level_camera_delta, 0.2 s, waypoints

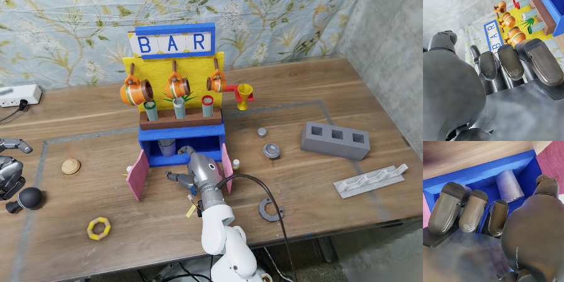R -105 709 412, -65 66 37, -45 6 -89, 62, tips -61 -124 237, -60 -201 238, -22 -139 139, -2 -145 133, 13 -153 127. L -319 393 242, 97 -18 14, -9 28 96, 27, tips -52 152 217, -52 190 218, -21 150 135, -3 156 125, 14 163 110. Camera 793, 0 82 58, 100 0 0

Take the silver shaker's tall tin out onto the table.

R494505519500503501503t500500500i500500500r500500500 L500500500500500500502t500500500i500499500r500500500l500500500
